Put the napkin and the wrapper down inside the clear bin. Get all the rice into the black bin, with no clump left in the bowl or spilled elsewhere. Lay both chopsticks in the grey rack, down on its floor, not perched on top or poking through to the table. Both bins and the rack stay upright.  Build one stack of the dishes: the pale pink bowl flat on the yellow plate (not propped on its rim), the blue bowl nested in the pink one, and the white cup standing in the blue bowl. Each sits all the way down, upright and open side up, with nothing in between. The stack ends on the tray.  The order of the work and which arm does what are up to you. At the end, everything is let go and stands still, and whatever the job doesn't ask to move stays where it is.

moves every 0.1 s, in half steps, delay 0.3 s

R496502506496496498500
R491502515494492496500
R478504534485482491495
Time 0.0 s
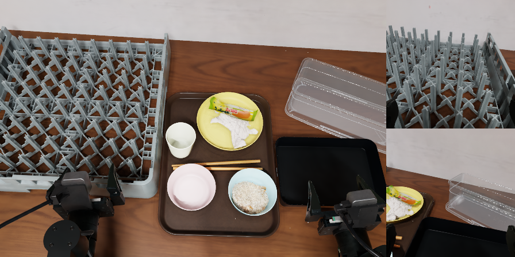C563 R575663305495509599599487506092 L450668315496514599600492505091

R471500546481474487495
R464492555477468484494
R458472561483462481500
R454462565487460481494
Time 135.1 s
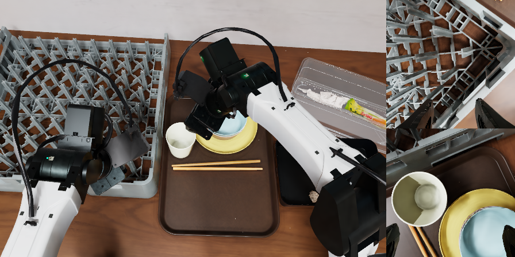C563 R505672349462589524546496589086 L460670318505591540554531422034

R467500492499494508500
R473508490496494506500
R480510493496496504500
R482508495498498506500
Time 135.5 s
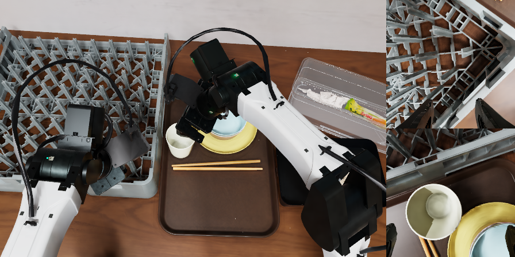C563 R500673347458589520541498591091 L460670318505591540554531422034

R482508495
R483512491
R489512489494500502500
R493508490494500502500
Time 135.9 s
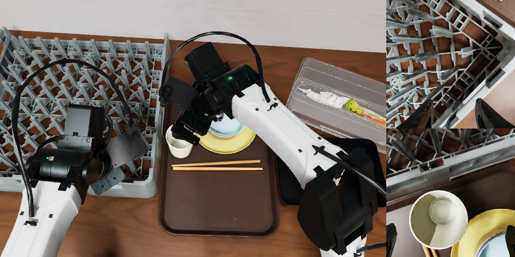C563 R497675347457588520539498592091 L460670318505591540554531422034

R496506494
R496504494
R496504494
R496504494
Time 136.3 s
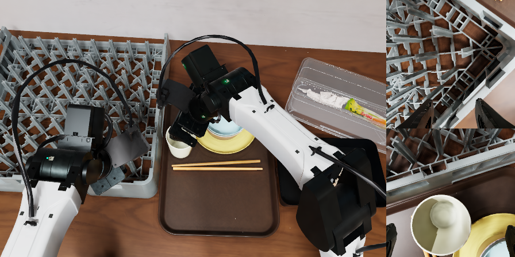C563 R496676346457588520538498592091 L460670318505591540554531422034

R496502494
R496502494
R496502494
R496502494
R496502494
R496502494
R498502496
R498502496
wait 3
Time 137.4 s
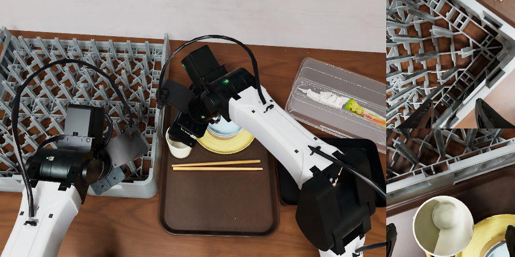C563 R496676346456588518539500592091 L460670318505591540554531422034

R496514496
R492524495
R487544493
R487554493
R492556495
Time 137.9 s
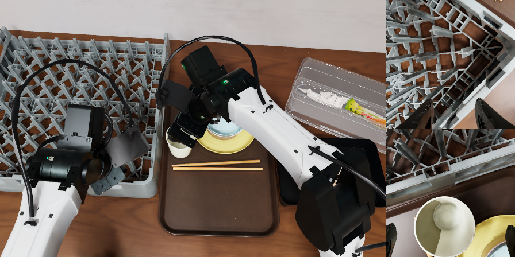C563 R495677345456588518538500592091 L460670318505591540554531422034

R498538496
R502528500
R502522504
R504524502
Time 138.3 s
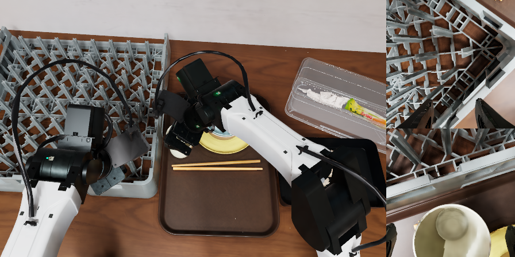C563 R493685344455588517538501593091 L460670318505591540554531422034

R504524502
R504522502
R504520504
R504520502
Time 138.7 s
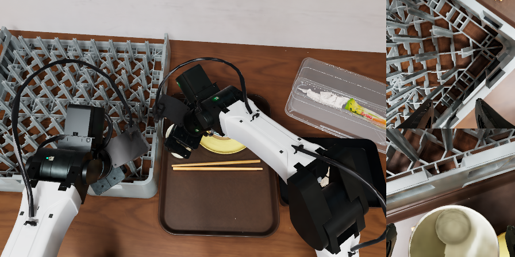C563 R493688344455588517538501592091 L460670318505591540554531422034

R502522502
R504516502
R504512502
R502504504
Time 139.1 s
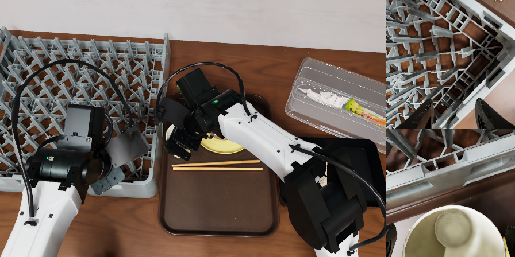C563 R493691344455588517538501592091 L460670318505591540554531422034

R502502504
R502502504
R502504504
R502502504
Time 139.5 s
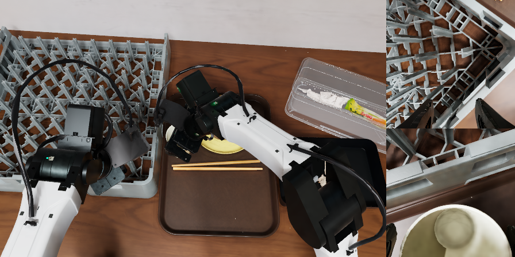C563 R493692343455588517538502592091 L460670318505591540554531422034

R502502504
R502502504
R502502504
R502504504
R502502504
R504504502
R502502504
R502502502
R502502504
R502502504
R502502504
R502500504
R502500504
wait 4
R502500502502500500488
R502500502502500500488
R502500500500500500494
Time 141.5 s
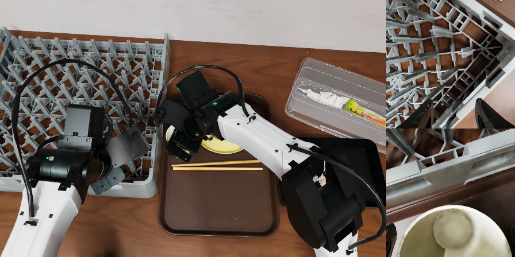C563 R493693344456588517538501592091 L460670318505591540554531422034

hold
hold
hold
R502500500500500500481
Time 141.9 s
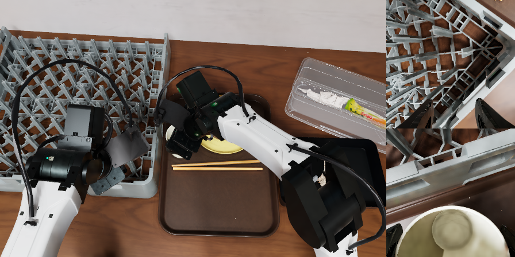C563 R493693344456588518538501592080 L460670318505591540554532422034

R502498500500500500481
R502500500500500500487
R502500500500500500487
R502500500500500500487
hold
